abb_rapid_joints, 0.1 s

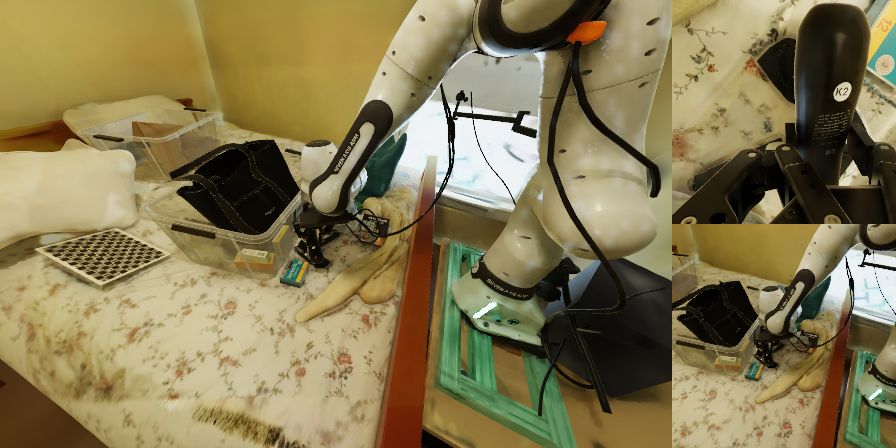R joints 3 28 -1 -131 2 159 48, 533 20 77, 2 1 -100, 74 67 2, 42. Camera 260 490 596, 30 -72 -63, -90 -44 7
MoveAbsJ [3.5,28.3,-1.4,-130.9,2.3,158.7,47.9], vmax, fine, tool0;
g_MoveTo 42.2;

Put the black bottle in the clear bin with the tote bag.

MoveAbsJ [3.6,25.9,-1.6,-132.8,2.0,157.0,47.9], vmax, fine, tool0;
g_MoveTo 2.6;
